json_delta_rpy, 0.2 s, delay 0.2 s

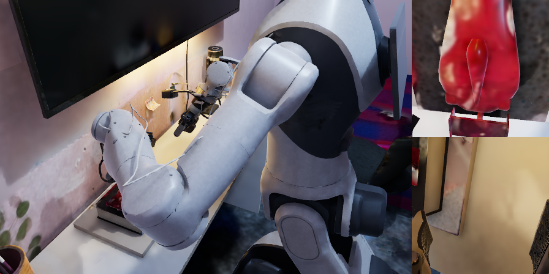R 380 3 144, 40 45 -80, 27 -89 -37, 85. L 368 267 114, 17 -24 -96, -98 -13 -14, 112. Camera -160 763 772, 41 -71 -57, -87 -50 0

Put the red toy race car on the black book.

{"right": {"grip": 0.70}, "left": {"position": {"x": -26.0, "y": 21.8, "z": 22.7}, "rotation": {"roll": -0.2, "pitch": -0.1, "yaw": -0.1}}}
